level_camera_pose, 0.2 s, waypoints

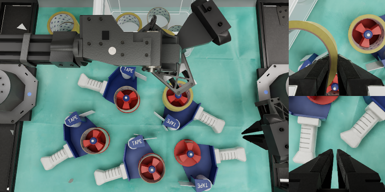R 262 538 -2, -49 87 -10, -21 0 98, 0. L 60 460 169, 25 93 26, 54 9 -84, 6. Camera 687, -1 98 19, 100 1 0
R565635249451587490479500598000 L515615292525593526554509416006

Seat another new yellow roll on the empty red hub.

R565635249451586489479500598000 L520622273530594518533507406000
